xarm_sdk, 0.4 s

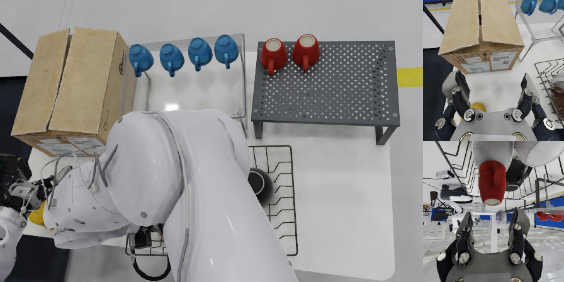R 281 -51 176, 14 -66 -74, 98 22 -1, 74. L 381 318 183, 90 -9 -42, -10 -99 0, 106. Camera 155 -209 887, 36 19 -91, 6 -98 -18
right.set_servo_cartesian([281.3, -51.4, 176.5, -179.4, 42.5, 103.1])
right.set_gripper_position(593)
left.set_servo_cartesian([380.8, 317.5, 183.1, 179.9, -65.4, -5.7])
left.set_gripper_position(846)

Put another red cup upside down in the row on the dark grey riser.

right.set_servo_cartesian([282.6, -60.5, 152.2, -179.4, 42.5, 103.2])
right.set_gripper_position(604)
left.set_servo_cartesian([380.7, 317.4, 183.1, 179.8, -65.4, -5.6])
left.set_gripper_position(847)
